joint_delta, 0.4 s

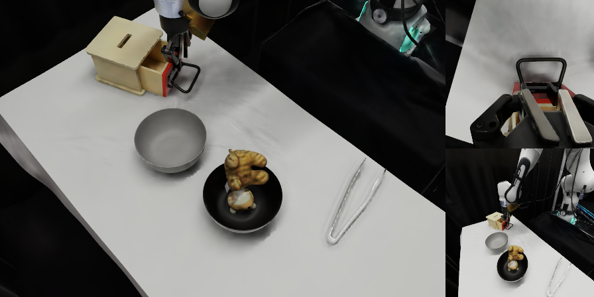R joints -18 25 -14 -128 10 154 23, 451 -300 85, -1 -1 -100, 88 48 -1, 36. Camera 887 346 842, -37 -41 -84, -74 67 0

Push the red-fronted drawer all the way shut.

R467546511583516460474501
